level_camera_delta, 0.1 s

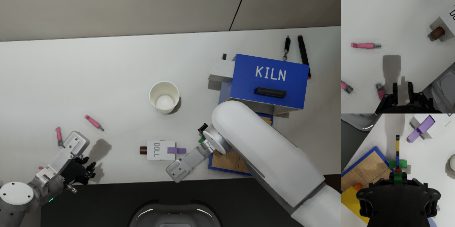R 102 751 69, -1 100 -1, -69 0 73, 14. L -241 769 8, 29 89 34, 82 -5 -57, 19. Camera 866, -1 98 19, 100 1 0

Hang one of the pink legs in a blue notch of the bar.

R502499503501500499486 L464519502479484514505
